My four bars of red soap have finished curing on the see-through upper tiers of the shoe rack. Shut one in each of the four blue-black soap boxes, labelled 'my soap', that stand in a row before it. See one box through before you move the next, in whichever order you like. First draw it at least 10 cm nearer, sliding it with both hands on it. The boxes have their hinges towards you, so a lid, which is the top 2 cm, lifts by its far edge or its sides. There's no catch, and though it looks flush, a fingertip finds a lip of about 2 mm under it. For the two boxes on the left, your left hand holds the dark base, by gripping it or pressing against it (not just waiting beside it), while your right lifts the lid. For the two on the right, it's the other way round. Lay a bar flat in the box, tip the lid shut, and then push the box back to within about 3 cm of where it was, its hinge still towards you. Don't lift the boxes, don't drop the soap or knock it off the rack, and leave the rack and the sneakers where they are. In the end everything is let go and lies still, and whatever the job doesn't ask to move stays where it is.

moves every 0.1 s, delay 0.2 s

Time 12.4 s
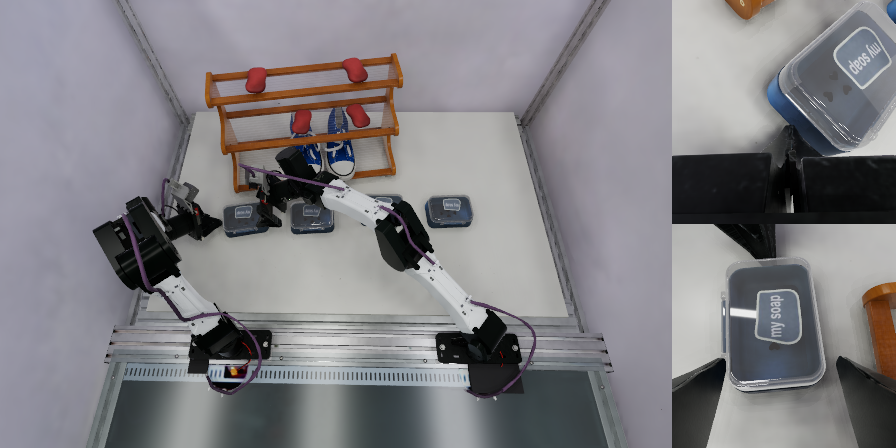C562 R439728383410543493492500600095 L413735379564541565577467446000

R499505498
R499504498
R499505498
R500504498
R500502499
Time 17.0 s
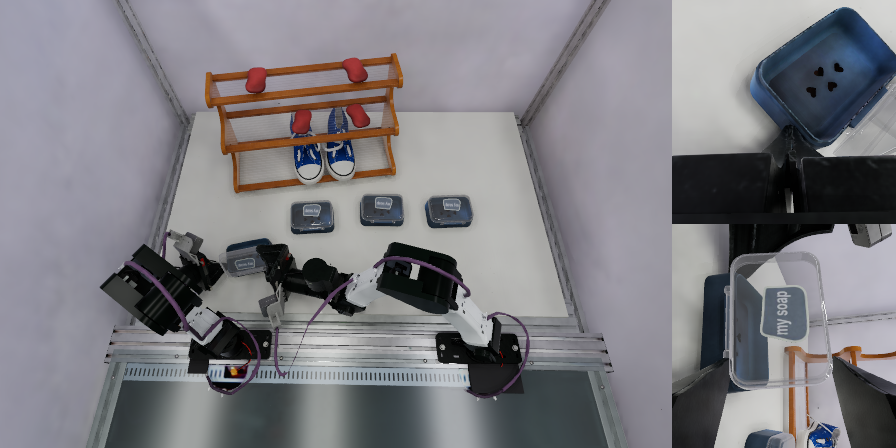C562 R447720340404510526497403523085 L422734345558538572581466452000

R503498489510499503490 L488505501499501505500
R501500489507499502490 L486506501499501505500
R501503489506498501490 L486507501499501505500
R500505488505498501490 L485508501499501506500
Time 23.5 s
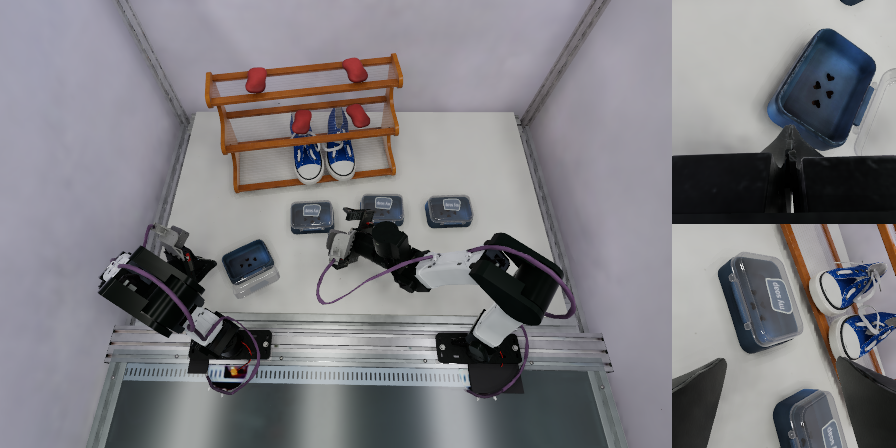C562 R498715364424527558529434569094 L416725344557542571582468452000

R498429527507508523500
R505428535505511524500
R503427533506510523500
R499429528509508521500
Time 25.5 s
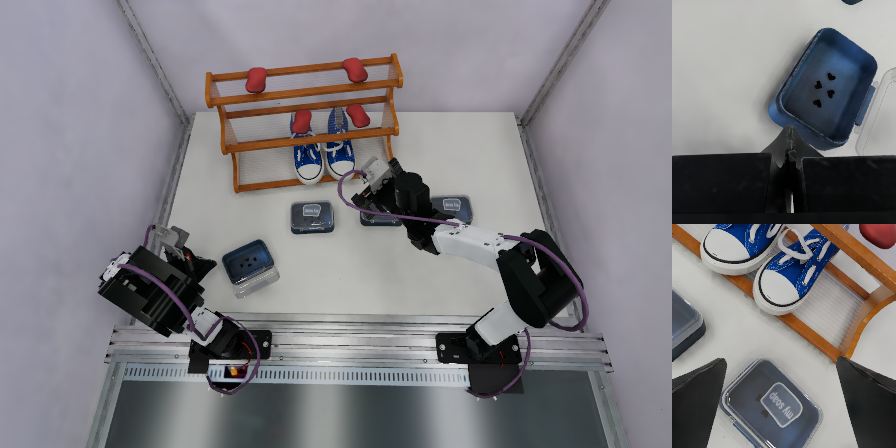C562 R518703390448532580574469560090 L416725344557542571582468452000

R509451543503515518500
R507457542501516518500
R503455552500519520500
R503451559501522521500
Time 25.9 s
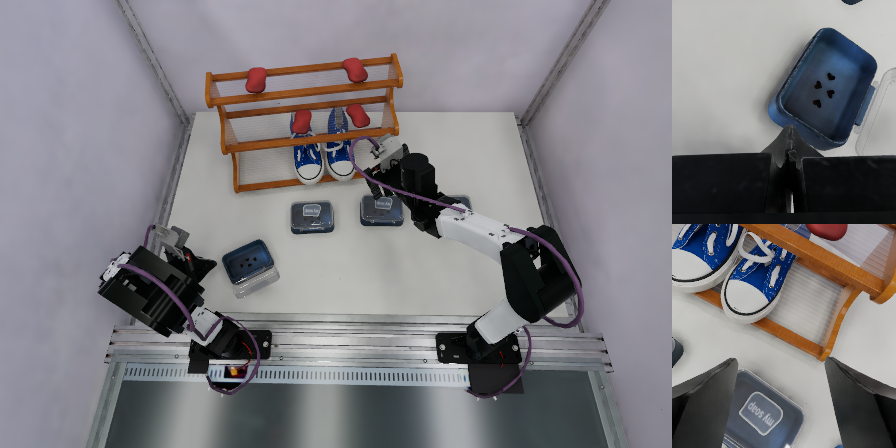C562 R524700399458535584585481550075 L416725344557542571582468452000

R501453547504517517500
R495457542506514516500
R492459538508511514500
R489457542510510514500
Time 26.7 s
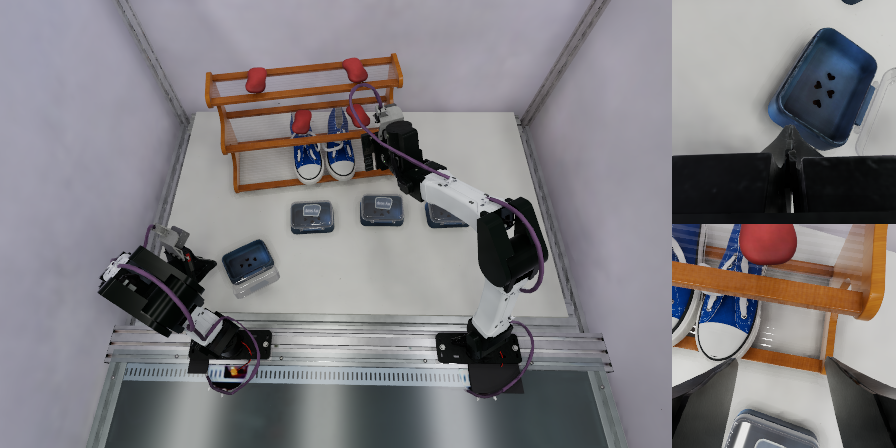C562 R524701416475544586596498529075 L416725344557542571582468452000

R486452530518500509500
R485450530519500509500
R485447530520499509500
R483444531520499509500
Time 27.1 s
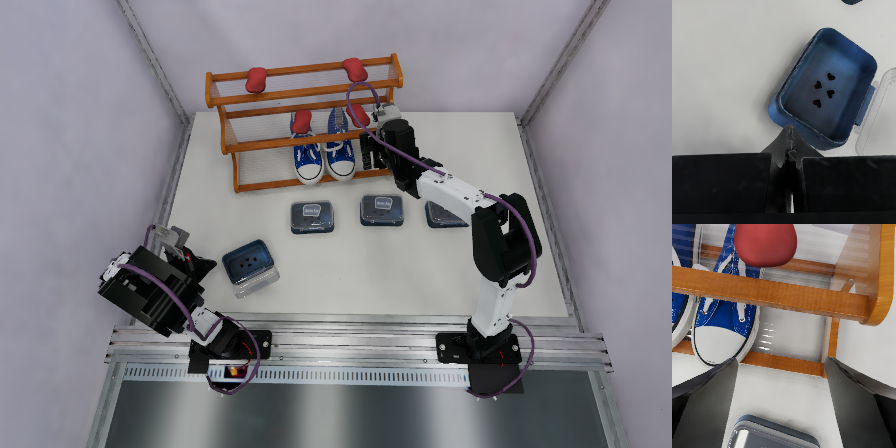C562 R524704418475545586596498529075 L416725344557542571582468452000

R484443531521498509500
R485442528521498509500
R486443525520498509500
R487443524520499509500
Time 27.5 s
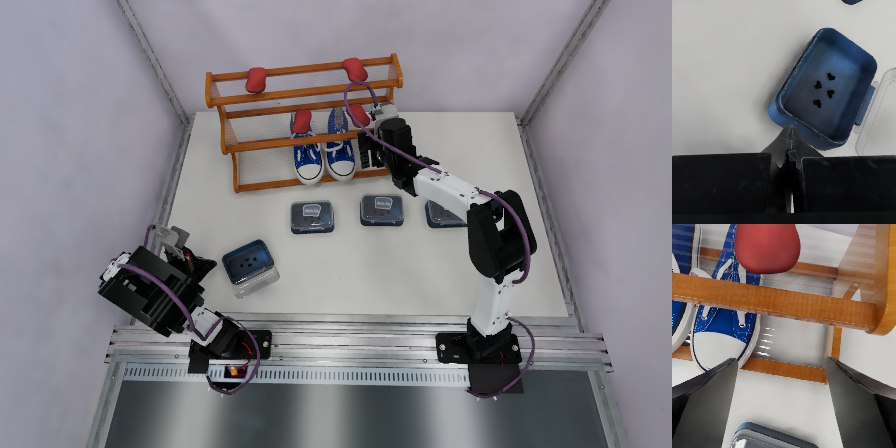C562 R522704420475545586596498529075 L416725344557542571582468452000

R488443524520499509500
R488443524520499509500
R487443523520499509500
R488446522519499508500
R491455517516499507500
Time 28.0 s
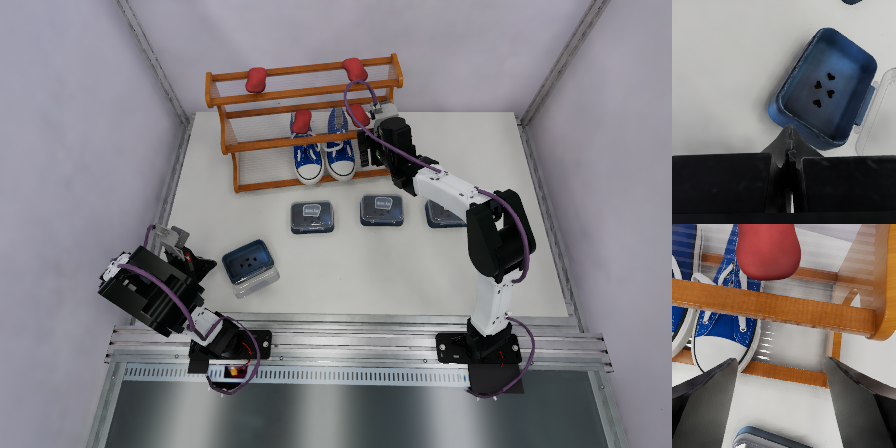C562 R522701421474541587596499529075 L416725344557542571582468452000

R494469512512499505500
R496480507508500504500
R497486505506500503500
R498490503504500502500
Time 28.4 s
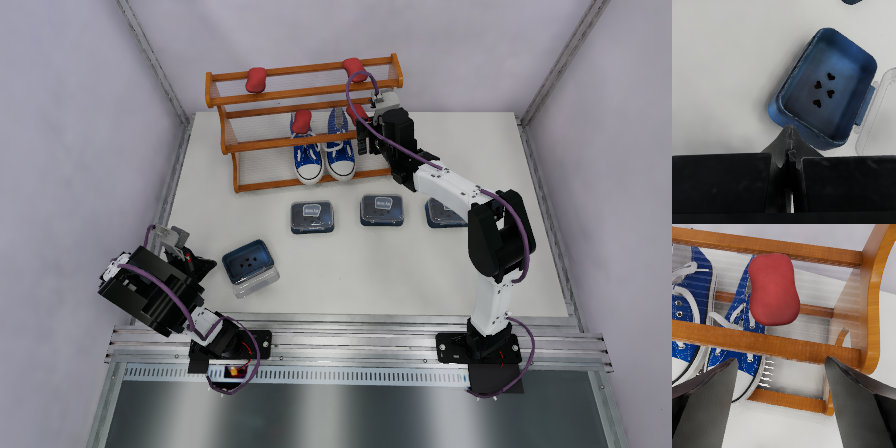C562 R520693425472531591596499530075 L416725344557542571582468452000

R499493502
R500497500
hold
hold
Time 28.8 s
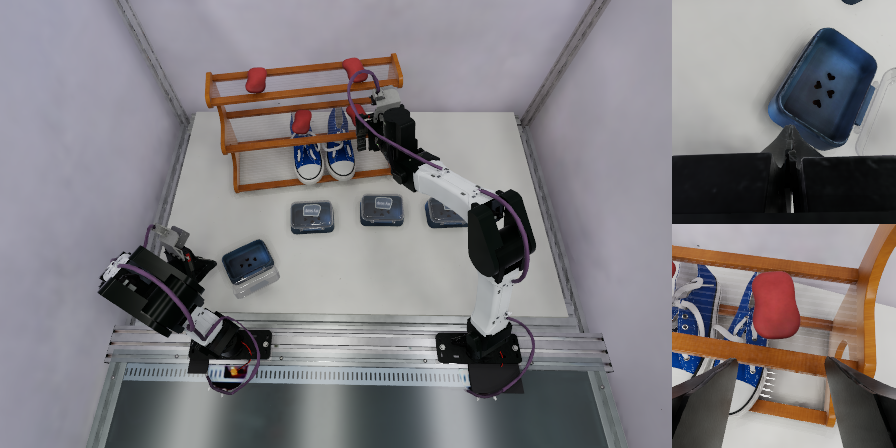C562 R519690426472527592596500530075 L416725344557542571582468452000

hold
R498507504498503500500
R495513509497506499500
R490517517497507499500
R489524521496508498500
R490527513494506498500
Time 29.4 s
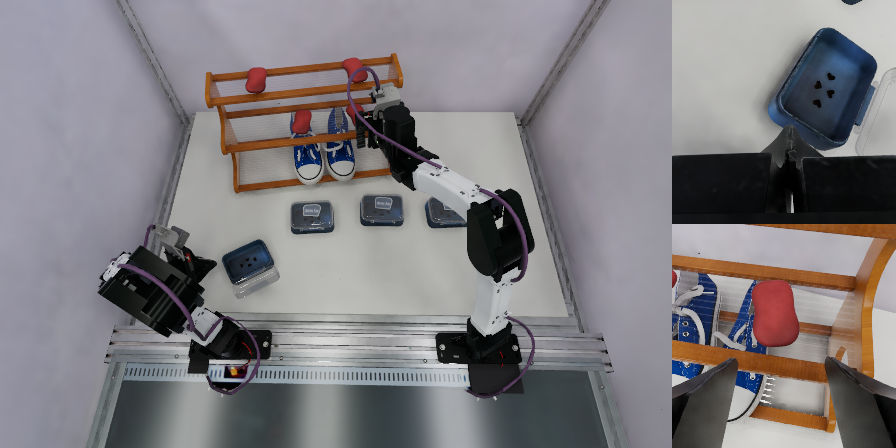C562 R519688430474524593596500527075 L416725344557542571582468452000

R491526510494503498500
R493520509495501499500
R493515511497500500500
R494516509496500500500
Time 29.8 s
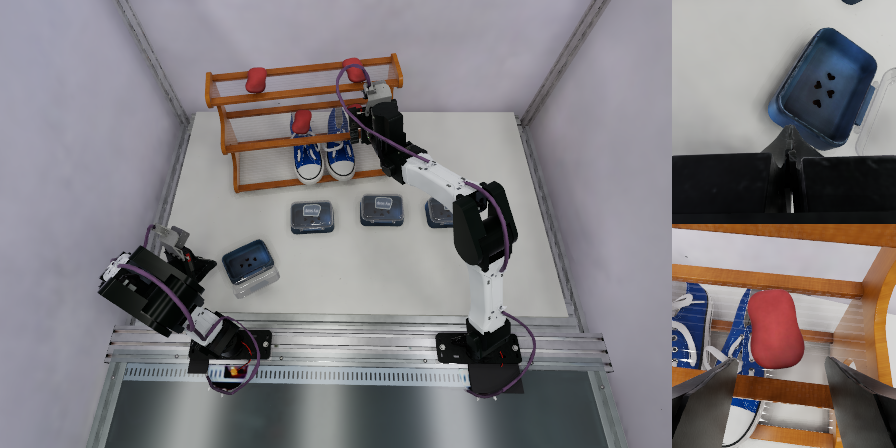C562 R516693435477526594597499525075 L416725344557542571582468452000

R497518507496500500500
R499517507496501500500
R500515507497501500500
R499514508497501500500
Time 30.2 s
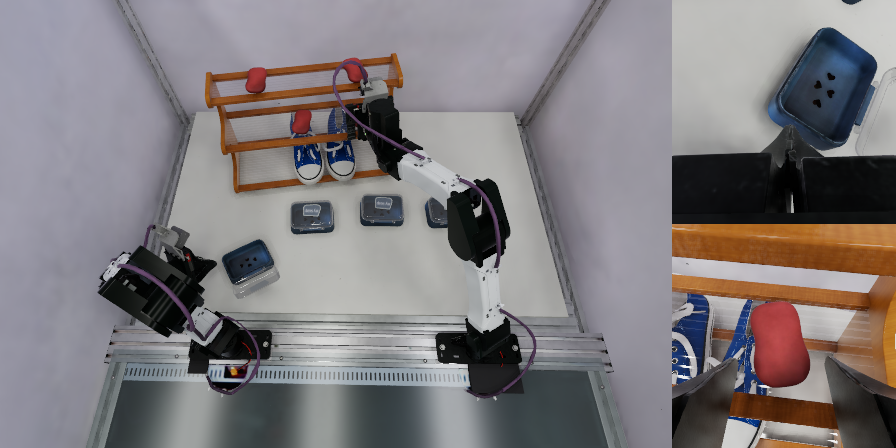C562 R514693438476525594597499525075 L416725344557542571582468452000

R500513509497501500500
R501513507497501500500
R502514504496501500500
R503515501496501500500
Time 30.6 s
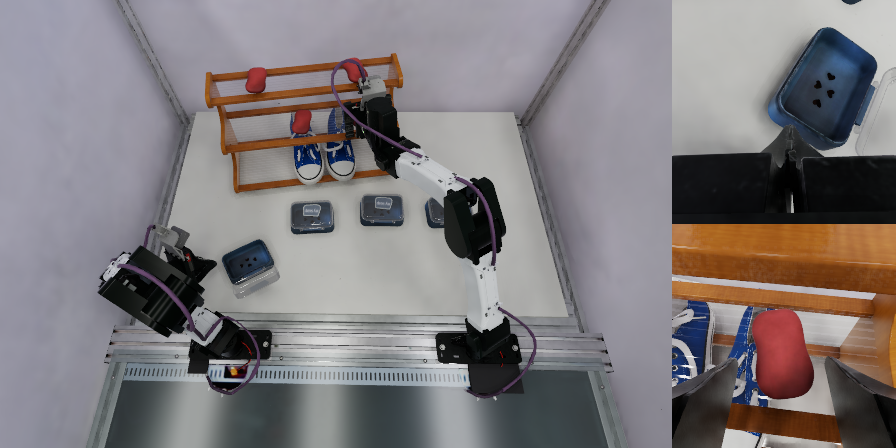C562 R513693440476524594597499524075 L416725344557542571582468452000

R502515500496501500500
R502515500496500500500
R502515500496500500500
R502514500496500500500
R501512500496501499500
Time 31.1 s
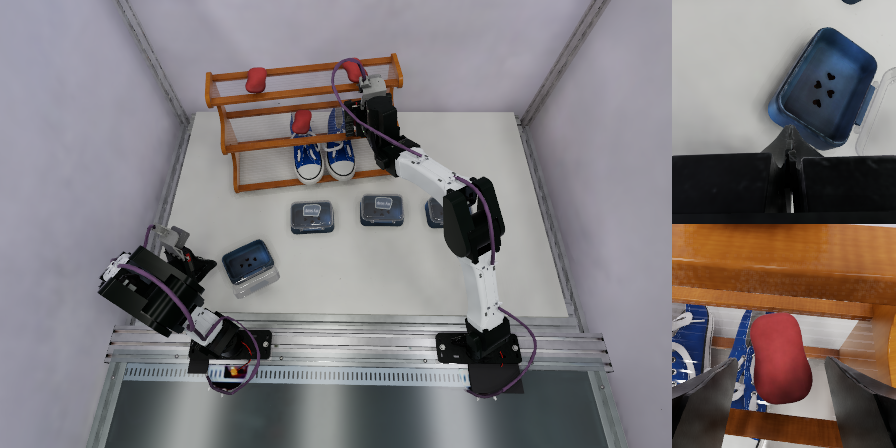C562 R513693441476524594597500524075 L416725344557542571582468452000

R500508499
R499503499
R499498499
R499496500
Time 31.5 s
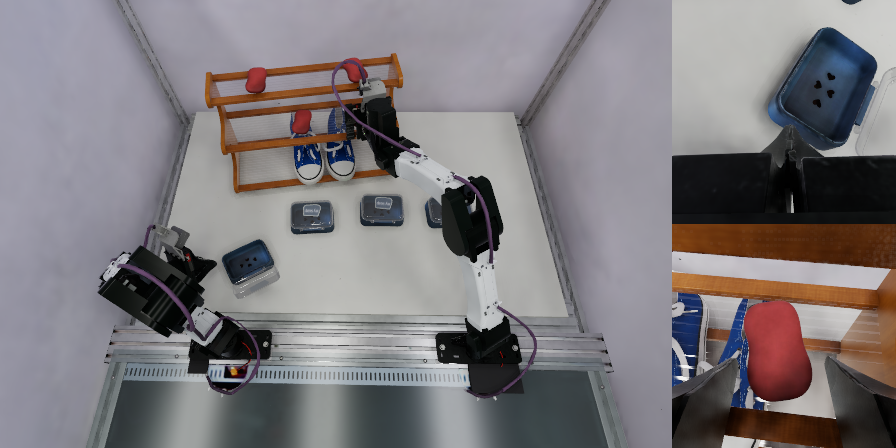C562 R514698441477528593597500524075 L416725344557542571582468452000

R499496500
R500496500
R500496500
R501497500
R500497500
R500497500
R501497500
R501497501501500500460
R501497501501500500460
R500497500501500500464
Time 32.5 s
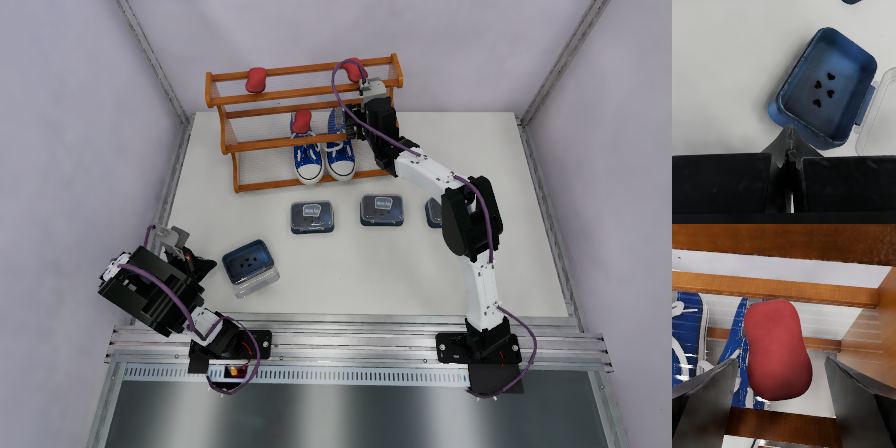C562 R514698441477528593597500524065 L416725344557542571582468452000

R500497500501500501476
R500497500501500500476
R500497500501500500476
R502483496
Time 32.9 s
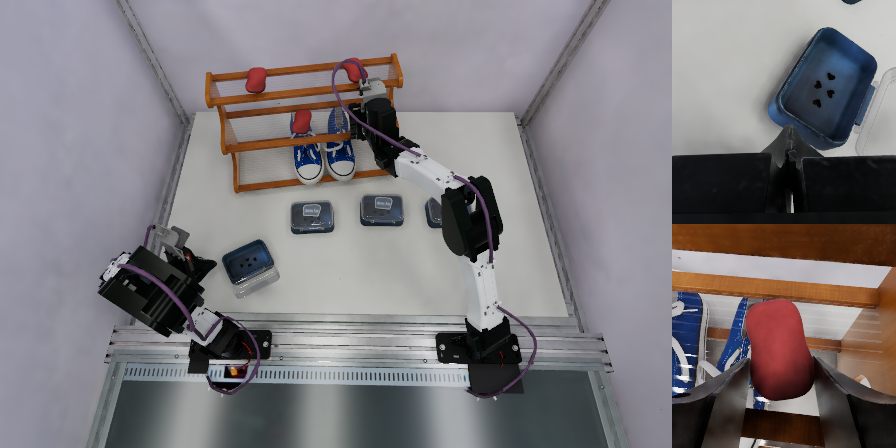C562 R514697441477528593597500524053 L416725344557542571582468452000

R503468493
R505457489
R506446486501501500490
R507442479505502503490
R507441473509502505490
R503453461509494504490
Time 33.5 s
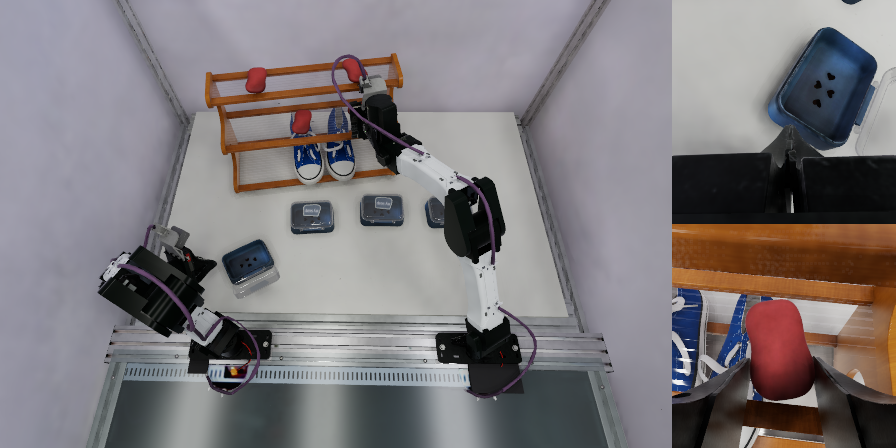C562 R515692439478531592597499523053 L416725344557542571582468452000

R498469452507486501490
R494483449504479500490
R492491449503474499490
R487496449503471499490
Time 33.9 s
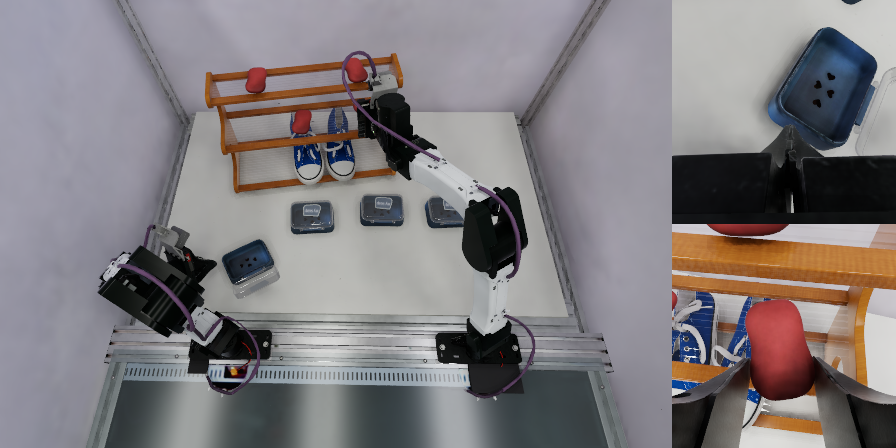C562 R518684427473527592596499529053 L416725344557542571582468452000

R484499450503470498490
R476501453504471499490
R472504456504472499490
R467509460503473499490
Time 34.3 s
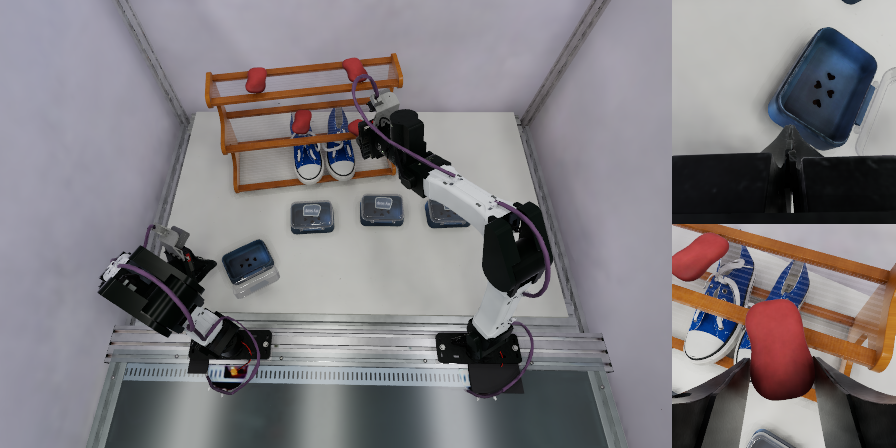C562 R515686412451531582586498552053 L416725344557542571582468452000

R464513461502474498490
R460515461501473498490
R459518461501473498490
R459519462501473499490
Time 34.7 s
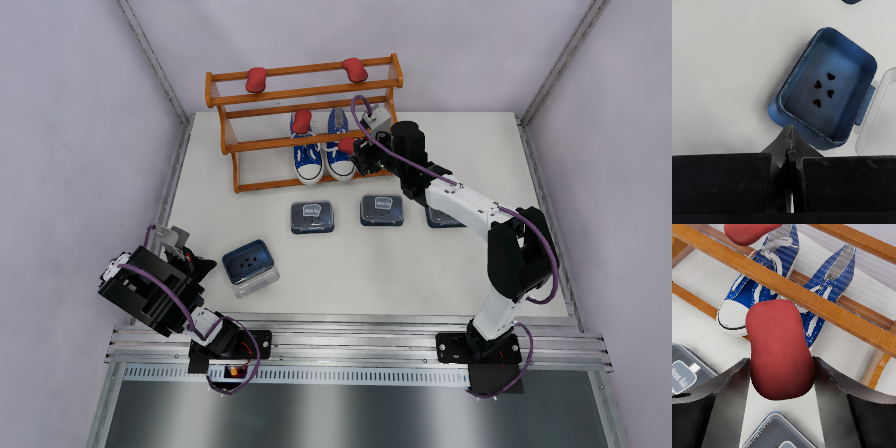C562 R507691403436533570573497568053 L416725344557542571582468452000

R459522462500473498490
R456521463500473498490
R453519463500473498490
R455521462499473498490
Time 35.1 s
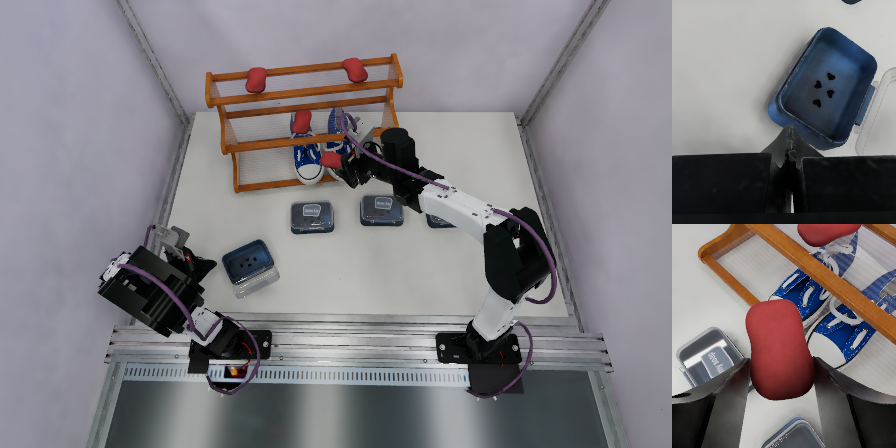C562 R496694395423533554556495583053 L416725344557542571582468452000

R458520462499474498490
R460519462499474498490
R461520462498474497490
R461521461498473497490
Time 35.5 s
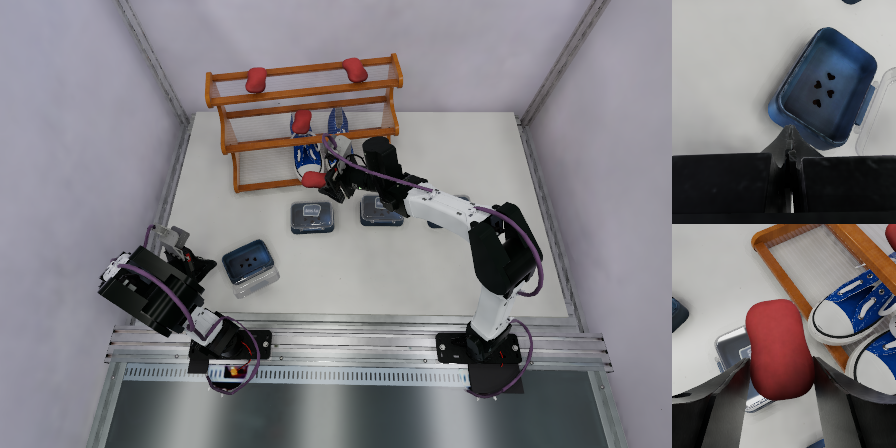C562 R485700386414536536537495593053 L416725344557542571582468452000

R462522460497473497490
R464523458497473497490
R464524457496473497490
R465524457496473497490
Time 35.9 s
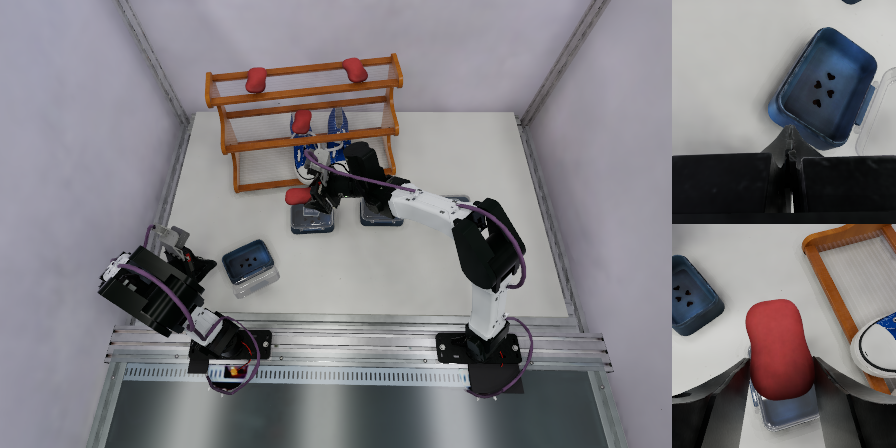C562 R474705377409538517516496599053 L416725344557542571582468452000

R466524456496473497490
R467524456496473497490
R469525455495472497490
R470525454494472497490
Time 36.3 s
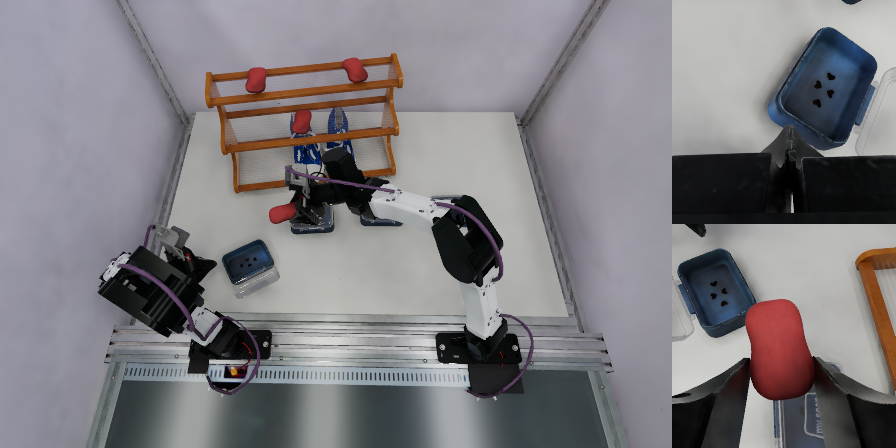C562 R463710369409541497495497600053 L416725344557542571582468452000

R472526453494473496490
R483521461494479496490
R486520462493480496490
R489517465493481496490
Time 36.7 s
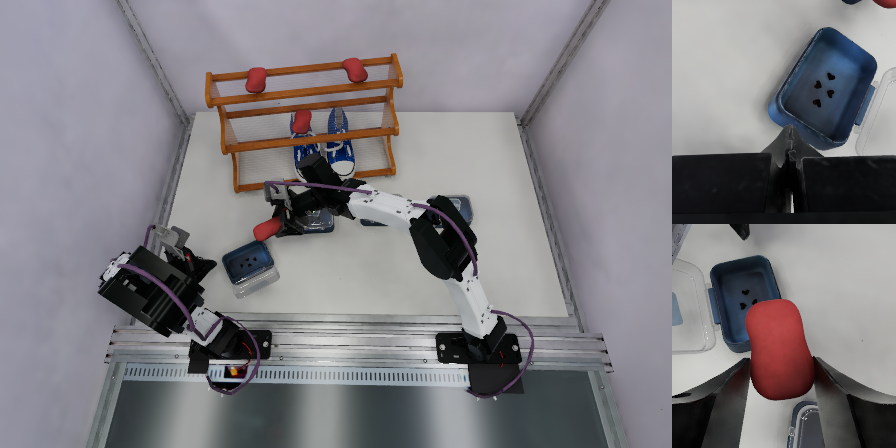C562 R453715360412543478474498597053 L416725344557542571582468452000

R488516468493482497490
R492516469493485497490
R494514472494487497490
R493510477495489498490
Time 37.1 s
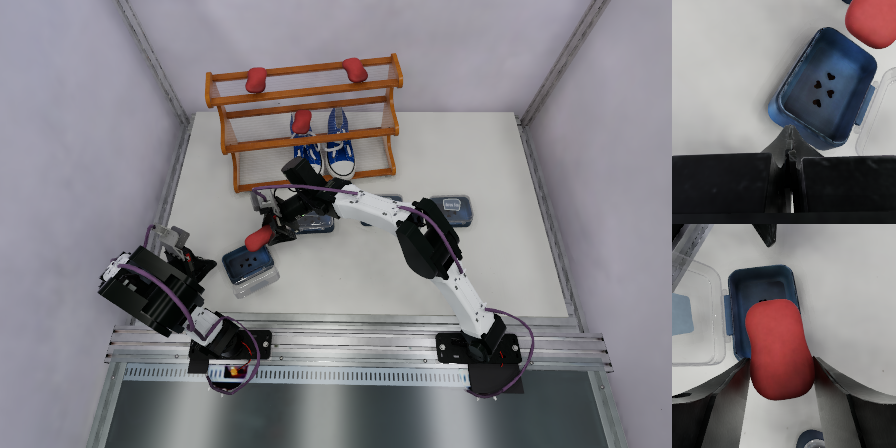C562 R448718356416544468463499593053 L416725344557542571582468452000

R491505483496491500490
R492505484496492500490
R493506483495492500490
R492507483495492500490
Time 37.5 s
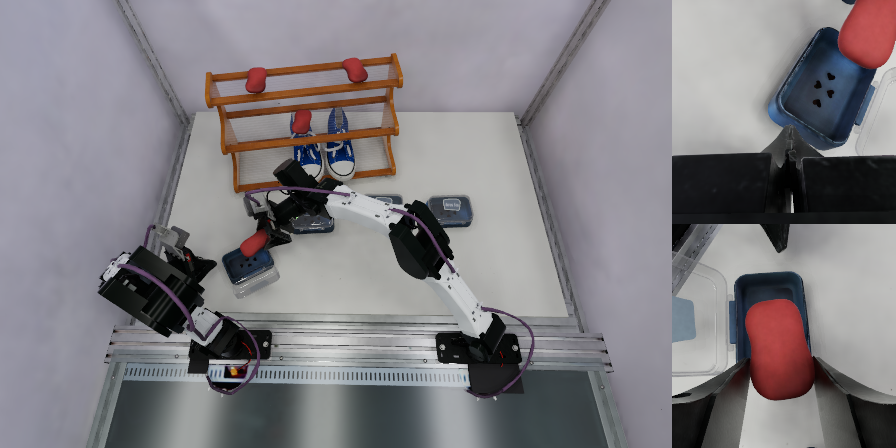C562 R445718355418545465460498592053 L416725344557542571582468452000

R492508483495492500490
R494508483495492499490
R497507482495493499490
R500507482495493499490
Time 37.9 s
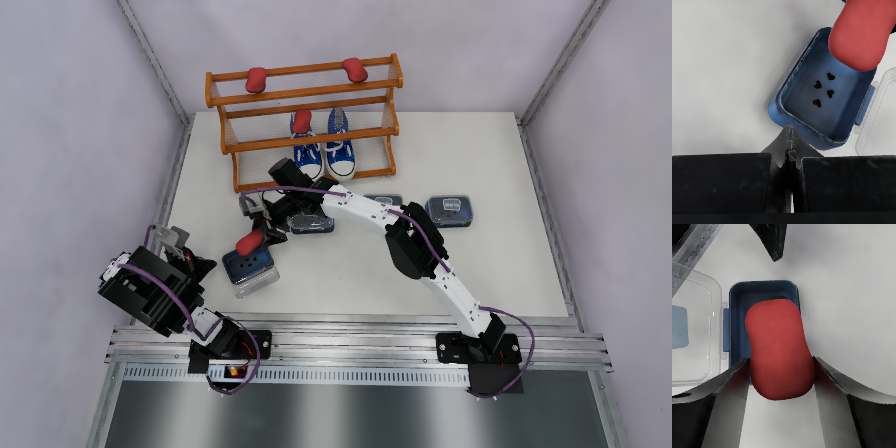C562 R442718356418544464458497591053 L416725344557542571582468452000

R502507482494494498490
R502507482494494498490
R502507483494494499490
R501506484495495499490
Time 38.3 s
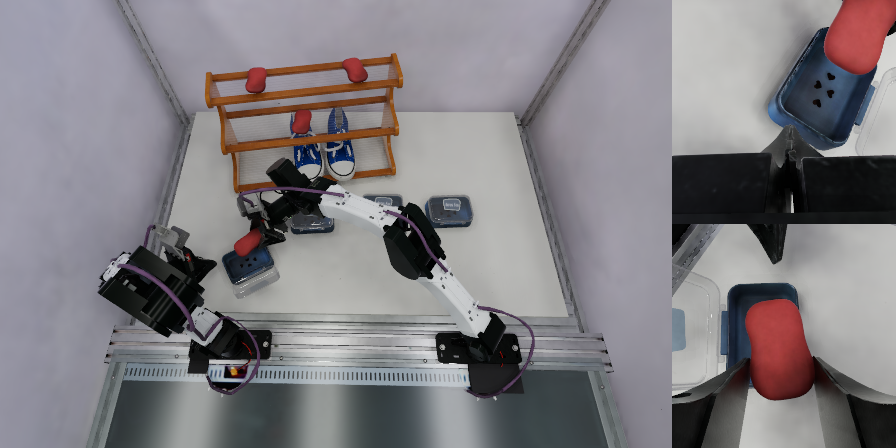C562 R442719355419545463457497590053 L416725344557542571582468452000

R501505488496496500490
R501504494498498499490
R502503498
R502504501
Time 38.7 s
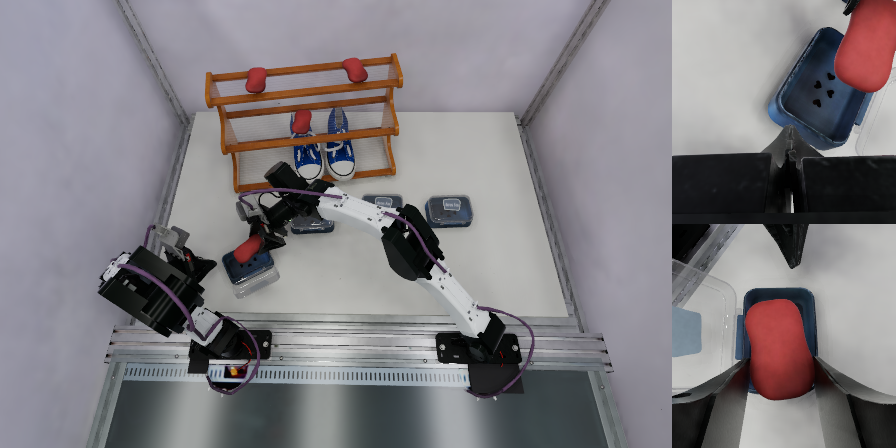C562 R442719351420543457453500588053 L416725344557542571582468452000

R501502502
R500500502
R500500502
R500500502
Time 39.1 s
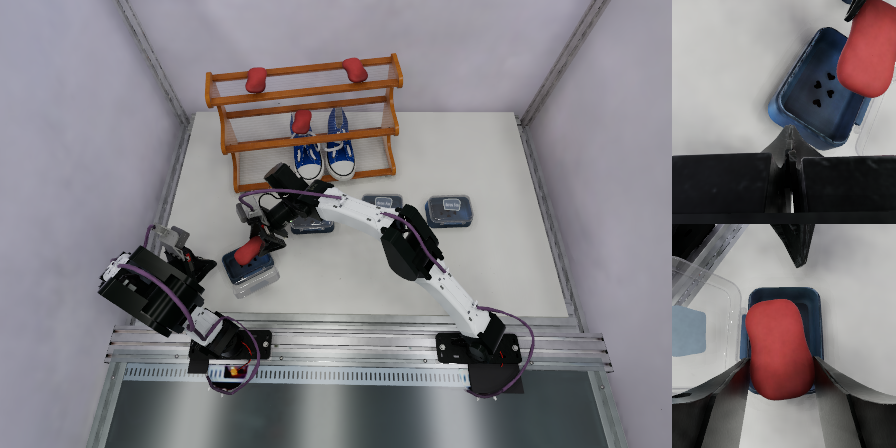C562 R442720350421543457452502588053 L416725344557542571582468452000

R500500502
R500500502
R500500502
R500500502
R500500502
R500500502
R492512504501505500490
R485524506502510500490
R482533502502510500490
R482541495500509499490
R486540489499505498490
R491537487498503498490
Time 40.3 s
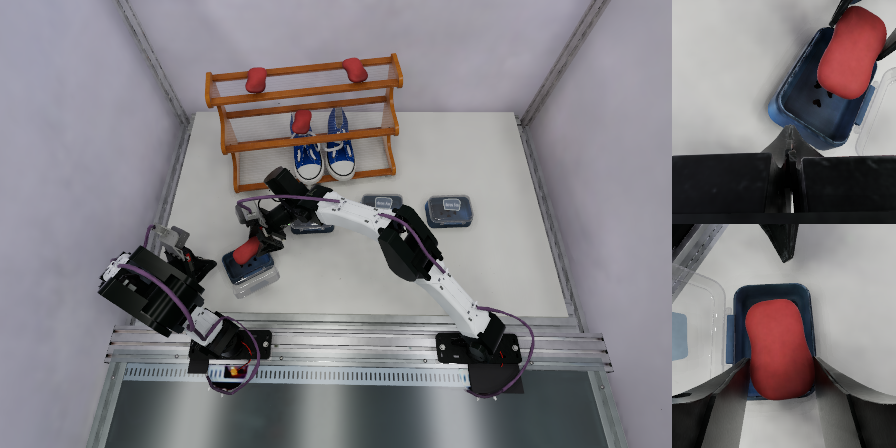C562 R439727351419544462458500591053 L416725344557542571582468452000

R495524492499502499514
R498515497499502499507
R500514497499502498506
R501515497499502497500
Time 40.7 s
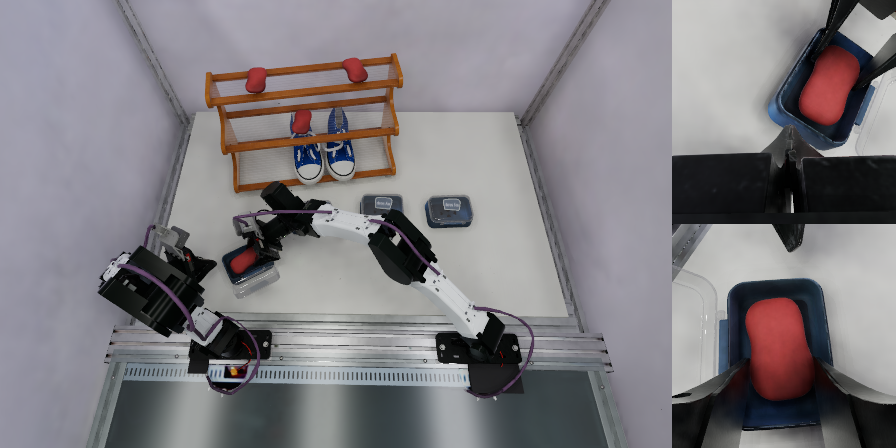C562 R437732349418543463459501591057 L416725344557542571582468452000

R501515497499502497500
R502515497499502497500
R502500498500502497500
R503485499500501498500
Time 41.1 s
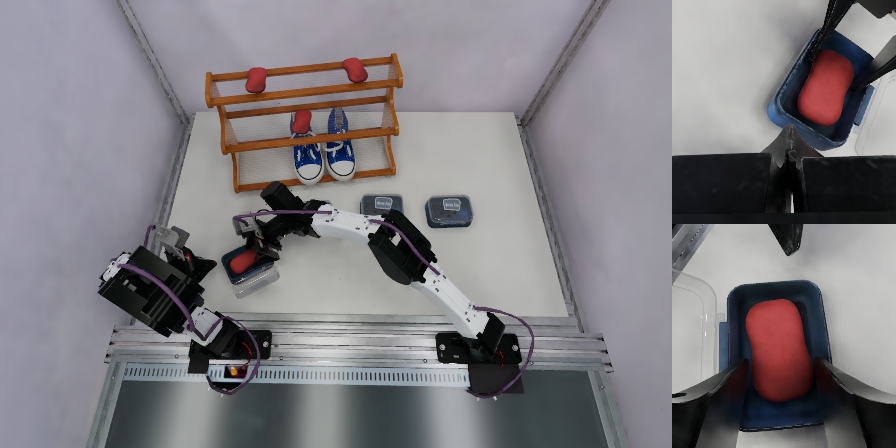C562 R436732349418543463459501591057 L416725344557542571582468452000

R504478499
R511470503502502498505
R518462507503504498505
R522452516509505505517
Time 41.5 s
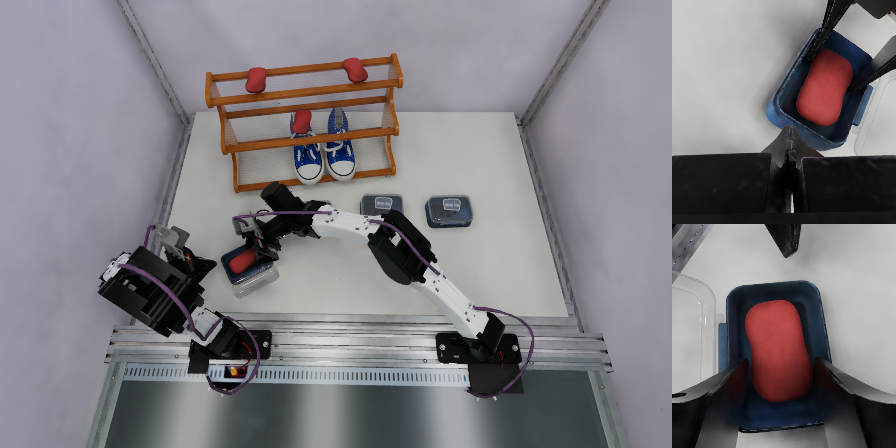C562 R436732349417543463460501592057 L416725344557542571582468452000

R524442526515507512514
R515445525515505513511
R522452529516507514524
R528457527517507515521
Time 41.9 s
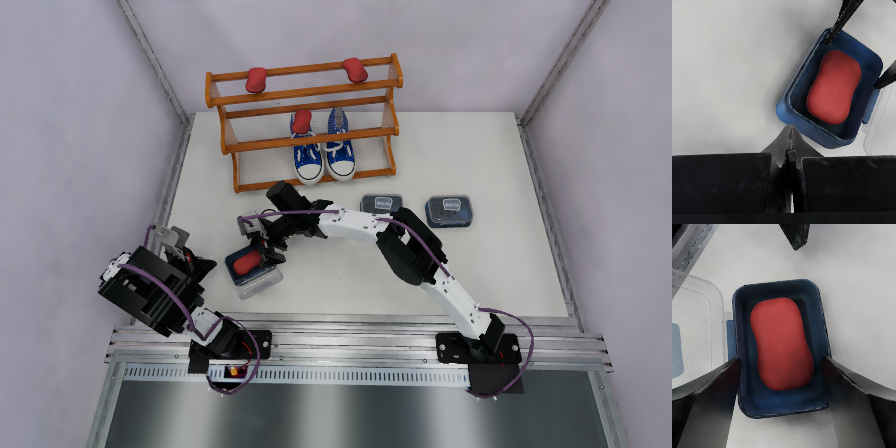C562 R443727349416545469464497593073 L416725344557542571582468452000

R537460515520508516515
R534450512525508520500
R524449498528506522500 L500499501499499500500
R517453488529504522500
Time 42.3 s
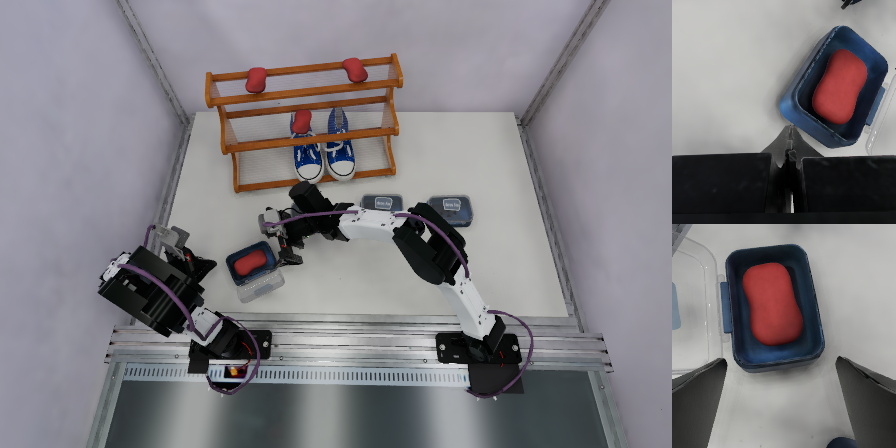C562 R455727352412543480471485595094 L416725344557542571582468452000

R506463479526502519500 L500505496492493501500
R499470473522502516500 L500511491486489503500
R482473478514502512500 L500512486481485505500
R472476486508503509500 L497511485478482507500
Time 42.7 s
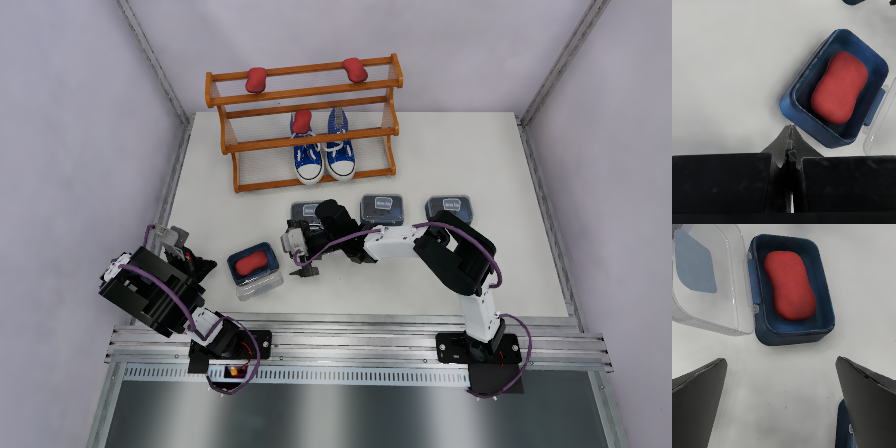C562 R462727342408537488475467591094 L417726342555545571583465457000

R471467496505502507500 L494509484477480507500
R476465500502501504500 L494509482476478507500
R483464509499499502500 L493509481476477507500
R488467513496497500500 L494509479476476507500
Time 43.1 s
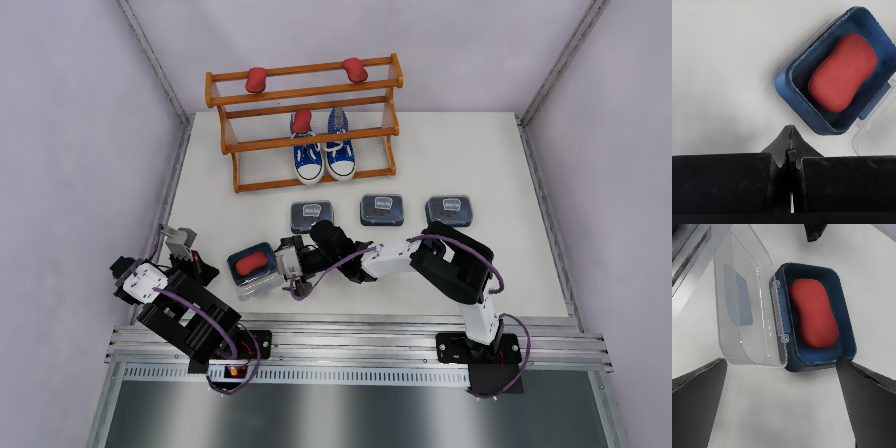C562 R456724336407535489475461588094 L418728338540562568591466477000

R489472517493497498500 L494508478477476507500
R489477520491497496500 L495508476477475507500
R488484527488498494500 L493504478477475508500
R488490530486498492500 L490500480478474509500
